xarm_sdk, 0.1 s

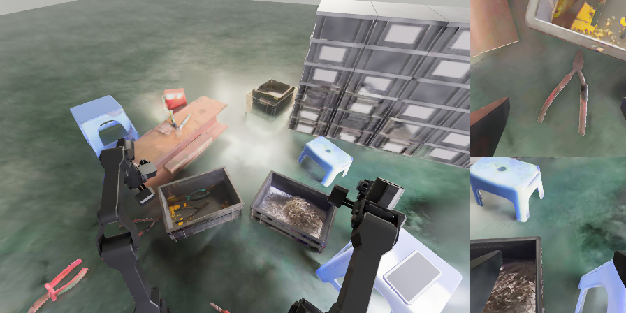R 292 -418 325, 66 -43 -61, -54 -84 1, 86. L 382 357 216, 16 6 -99, -70 -69 -15, 86. Camera -57 -21 887, 69 2 -72, 3 -100 0
right.set_servo_cartesian([292.2, -418.4, 324.9, 178.8, -52.4, -31.5])
right.set_gripper_position(850)
left.set_servo_cartesian([381.5, 357.3, 216.0, -171.2, -4.0, -46.1])
left.set_gripper_position(849)

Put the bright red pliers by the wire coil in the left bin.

right.set_servo_cartesian([292.2, -418.5, 324.9, 178.8, -52.3, -31.5])
left.set_servo_cartesian([380.5, 359.2, 216.1, -171.1, -4.1, -45.9])
